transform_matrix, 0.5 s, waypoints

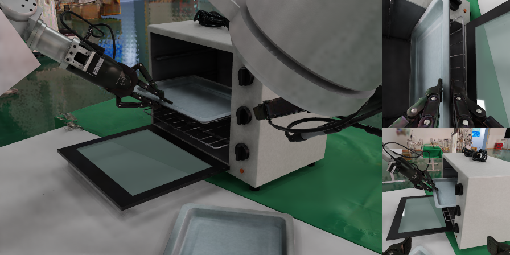R 344 -198 247, 27 84 -47, 95 -31 0, 119. L 402 159 158, 70 -47 -54, -57 8 -82, 11. Camera -227 -555 485, 66 65 -38, 70 -71 0
right matrix: 0.144 0.952 0.269 0.344 0.450 -0.305 0.840 -0.198 0.882 0.001 -0.472 0.247; gripper: 0.119
left matrix: -0.424 -0.573 0.701 0.402 -0.880 0.077 -0.469 0.159 0.215 -0.816 -0.537 0.158; gripper: 0.011

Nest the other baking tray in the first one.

right matrix: 0.144 0.952 0.270 0.344 0.450 -0.306 0.839 -0.198 0.881 0.000 -0.472 0.247
left matrix: -0.454 -0.570 0.685 0.223 -0.864 0.095 -0.494 0.165 0.216 -0.816 -0.536 0.155; gripper: 0.000
